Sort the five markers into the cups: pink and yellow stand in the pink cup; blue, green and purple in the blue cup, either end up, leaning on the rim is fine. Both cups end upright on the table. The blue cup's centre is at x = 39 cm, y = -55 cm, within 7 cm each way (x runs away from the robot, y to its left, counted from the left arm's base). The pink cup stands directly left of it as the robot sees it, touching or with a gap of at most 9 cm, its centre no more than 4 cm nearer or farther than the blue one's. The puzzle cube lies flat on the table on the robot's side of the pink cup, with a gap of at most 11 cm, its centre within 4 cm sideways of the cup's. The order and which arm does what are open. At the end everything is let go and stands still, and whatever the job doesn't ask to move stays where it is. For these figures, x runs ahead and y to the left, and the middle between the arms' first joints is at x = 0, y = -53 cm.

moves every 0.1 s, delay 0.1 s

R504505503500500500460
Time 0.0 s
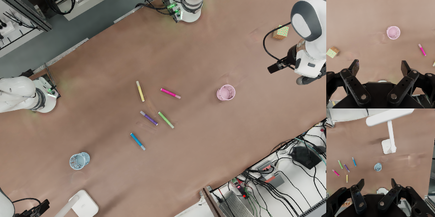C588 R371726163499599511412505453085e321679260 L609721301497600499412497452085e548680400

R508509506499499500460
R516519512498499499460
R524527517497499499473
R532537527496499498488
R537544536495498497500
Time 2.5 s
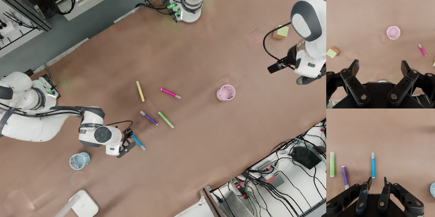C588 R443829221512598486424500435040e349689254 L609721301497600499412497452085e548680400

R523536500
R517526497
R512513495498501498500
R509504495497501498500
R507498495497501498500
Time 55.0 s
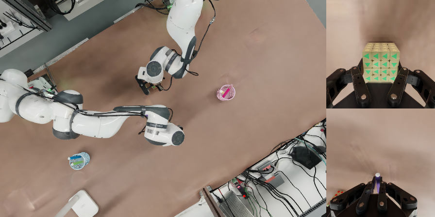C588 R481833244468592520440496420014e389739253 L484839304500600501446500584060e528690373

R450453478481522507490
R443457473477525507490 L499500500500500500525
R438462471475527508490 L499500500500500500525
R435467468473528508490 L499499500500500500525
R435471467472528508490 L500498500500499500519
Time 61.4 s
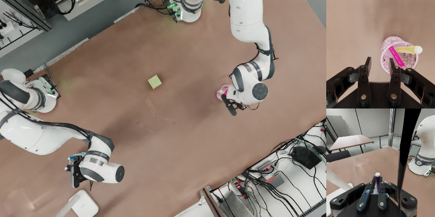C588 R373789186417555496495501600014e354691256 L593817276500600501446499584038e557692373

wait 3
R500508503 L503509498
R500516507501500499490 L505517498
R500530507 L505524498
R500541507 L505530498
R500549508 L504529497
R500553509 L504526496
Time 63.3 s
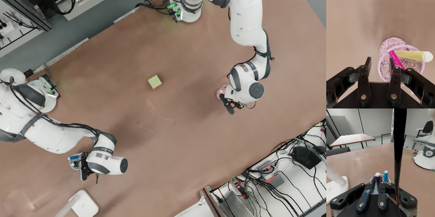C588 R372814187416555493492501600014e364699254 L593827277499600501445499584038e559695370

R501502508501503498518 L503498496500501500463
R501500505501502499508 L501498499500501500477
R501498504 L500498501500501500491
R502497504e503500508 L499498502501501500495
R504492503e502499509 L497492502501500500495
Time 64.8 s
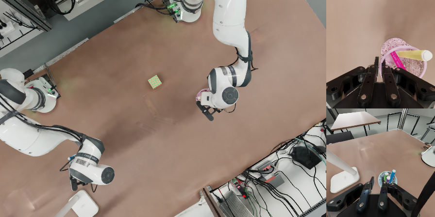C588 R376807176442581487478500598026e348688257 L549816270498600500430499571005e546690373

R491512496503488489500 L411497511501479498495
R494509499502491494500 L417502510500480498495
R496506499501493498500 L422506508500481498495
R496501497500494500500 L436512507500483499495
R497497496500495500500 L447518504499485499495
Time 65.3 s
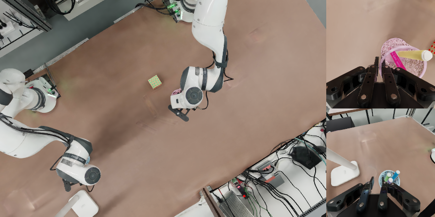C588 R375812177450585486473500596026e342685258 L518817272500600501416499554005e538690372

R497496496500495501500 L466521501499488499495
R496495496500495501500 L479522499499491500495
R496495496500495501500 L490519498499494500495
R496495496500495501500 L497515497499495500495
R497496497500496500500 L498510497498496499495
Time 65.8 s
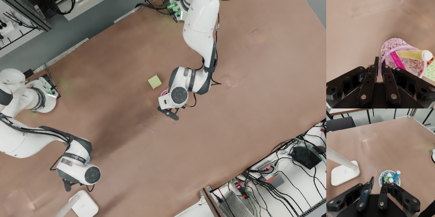C588 R375811176449585485471500596026e341685258 L511824273499600502413498548005e535692369

R498497499 L499508497498497499495
R498497501 L499506498498497499495
R499498502 L499505498499497499495
R500499502 L499504499499497499495
L499502498499497499495
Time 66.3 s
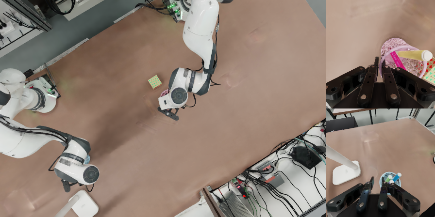C588 R374810176450585483469500595026e340684258 L511826273499600502412498548005e535693368

L499501498498497499495
L499501498498497499495
L499501498498497499495
hold
hold
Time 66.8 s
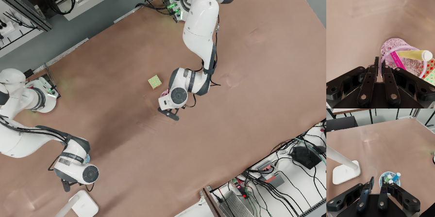C588 R374810176450585484469500595026e339684258 L511827272500600501411500546005e535693367

hold
hold
hold
L501500502
L501500502
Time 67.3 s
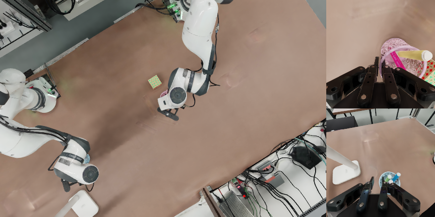C588 R374810176450585484469500595026e340684258 L511827272500600500411500545005e535693367

L500499502
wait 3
R502514499 L500498501500500500527
R504526500 L500498501500500500527
R503537501 L500497501500500500527
R501543502 L500497501500500500516
R500537504 L500491501500500500505
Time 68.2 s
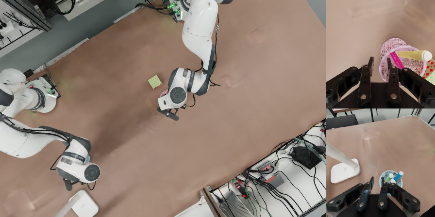C588 R374818176450585482467500594026e344686256 L511827272500600500411500545032e535693368

R500529505500504500500 L501485502
R501517505500504500500 L504472504
R502508505501504499500 L507461507
R503502505501504498500 L514446514
R504500504501504498500 L520435520
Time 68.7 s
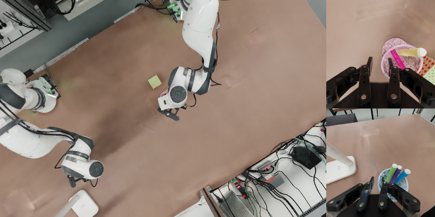C588 R373826176448584482466500594026e350689255 L512818271502600498411502545032e535690373

R504499504501504498500 L527427526502501502500
R505499505501504498500 L532423532502502503500
R505499504500503498500 L535424536502502503500
R504499503 L536427538502502503500
R502498502500502499474 L537430538502502503500
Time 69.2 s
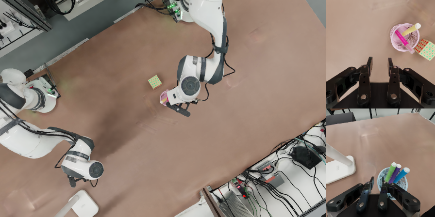C588 R374826177449585483469500595026e350689255 L525790278503600499410503544032e536682391

R501498501500501499474 L538432538502502503500
R500498501500500500476 L539434537502502503500
R499498501500500500491 L540435537501502504500
R498498501500500500493 L537439535501503504500
R498498501500500500493 L535441532501503505500
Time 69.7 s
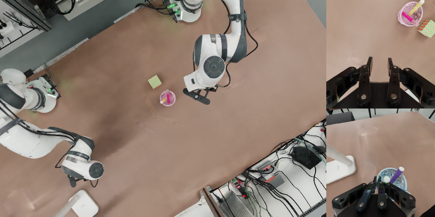C588 R375826177450585484470500595007e349689255 L543765291504600500410504543032e536678410

R501493503500500500493 L528449526501503505500
R504487505 L522456520501503505500
R515480513 L514468513501503505500
R526474521501499501493 L508476508501504505500
R543473533500498501493 L501486504501504505500
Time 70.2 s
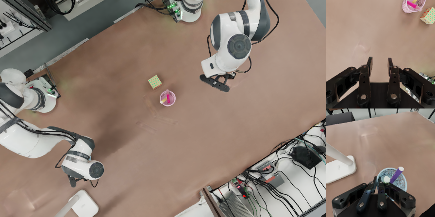C588 R377823179450585484470500595007e349688256 L555750300504600499410504543032e535677419

R555474542500497501493 L497491501501504505500
R565478549500496501493 L494494500501503504500
R570482552500495501493 L494494499501503504500
R572487552500495501493 L494494499501503504500
R573491550499495502493 L494494499501503504500
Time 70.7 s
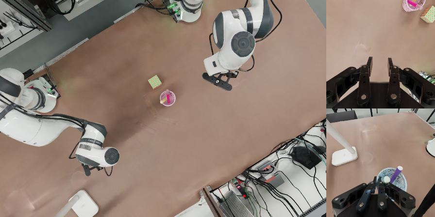C588 R402814198453586482464500593007e351688262 L555749300503600500410503544032e535677420

R574496548499495503493 L495495499501503504500
R576501546499495503493 L497497498501502503500
R577506546499494504493 L499499498
R578508545499494504493 L499501497
R579510546498495504493 L499502497
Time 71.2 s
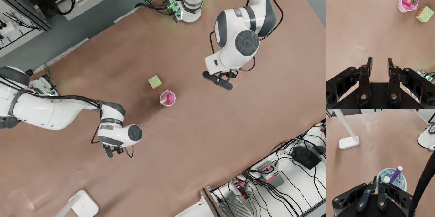C588 R429811219455586479457500590007e361694268 L554747301500600500411500546032e535677420

R580511546498495503493 L499503497
R581513547498495503493 L500503497
R582514547498495503493 L501502498
R578517545498495503493 L501501498
R576520543498495502493
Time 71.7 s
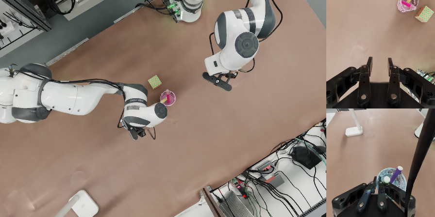C588 R457812238456586475450500587007e377710273 L554748300499600501411499546032e535677419

R565524536498496502493
R556526530498497502493
R541527520499498502493
R530526513
R519523506
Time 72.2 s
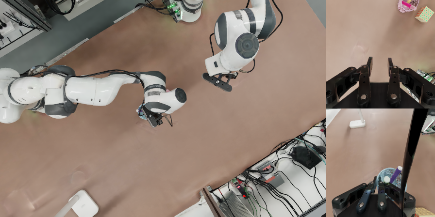C588 R475819250455585473447500585007e390730276 L554748300499600501411499546032e535677418

R511519503
R506515501e505520504
R503513501
R502510500
R502510500498497501493
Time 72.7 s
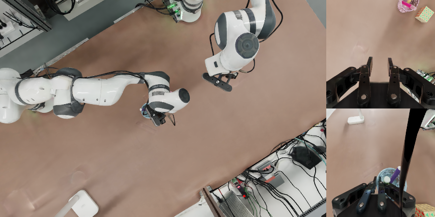C588 R477823250455586474449499586007e393739276 L554748300499600501411499546032e535677418

R503509501498496501493
R503508501498496501493
R503508501498496501493
R503507500498496501493
R503507500498496501493
R503507499498496501493
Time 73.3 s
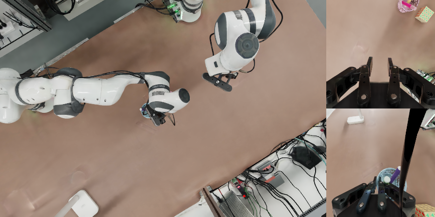C588 R477824250455585474448499586007e393740277 L554748300499600501411499546032e535677418

R503507500499497500493
R503506500
R503503500
hold
hold
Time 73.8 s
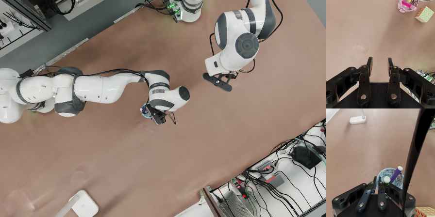C588 R478826251456585471446500584007e393741278 L554748300499600501411499546032e535677418

hold
hold
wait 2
R499500499500500500525
R499499499500500500525
R499498499500500500525
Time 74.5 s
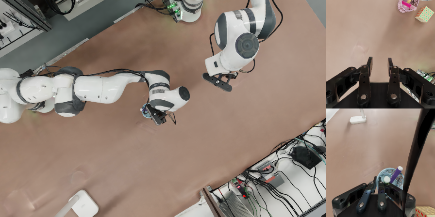C588 R478826250456585471446500584019e393741278 L554748300499600501411499546032e535677418

R499498500500500500512
R499492500
R498487500
R494474497
R488463494
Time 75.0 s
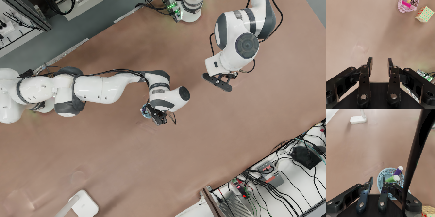C588 R479824250457585471446501584032e392738278 L554748300499600501411499546032e535677418

R474451487
R460443482
R442443474500500503500
R431446468499500503500
R421455463499499503500
